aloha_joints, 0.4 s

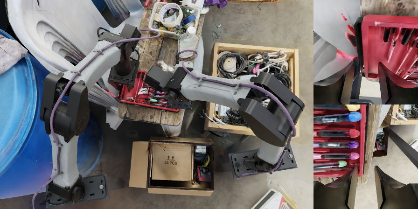R joints 48 109 69 -47 17 63, 237 -82 28, 26 -15 -95, -27 -96 8, 29. L joints -31 131 101 -62 -5 -11, 341 116 20, 2 8 -100, -35 -93 -8, 41. Camera -8 -6 881, 29 1 -96, -15 -99 -6
[-0.547, 2.289, 1.770, -1.079, -0.084, -0.191, 0.47, 0.836, 1.901, 1.213, -0.822, 0.298, 1.095, 0.33]

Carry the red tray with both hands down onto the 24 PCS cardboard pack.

[-0.554, 2.293, 1.796, -1.090, -0.082, -0.202, 0.00, 0.831, 1.879, 1.213, -0.812, 0.291, 1.087, 0.00]
